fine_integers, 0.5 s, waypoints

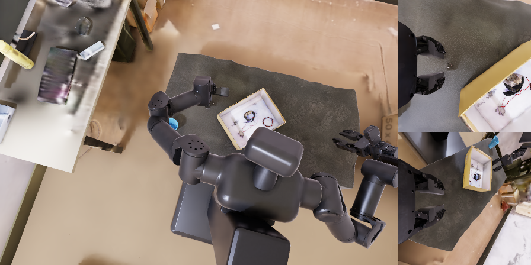R 325 -435 261, 35 44 -83, 78 -63 0, 34. L 409 247 35, 2 -14 -99, -99 -13 0, 43. Camera -11 201 1403, 15 4 -99, 26 -97 0
32516,-43523,26087,-25074,-12032,-7754,3379,40887,24664,3457,22861,-20057,1685,4286

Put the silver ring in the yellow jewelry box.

32504,-43531,26069,-25066,-12040,-7755,3446,41137,23012,1537,22851,-20104,1705,4254
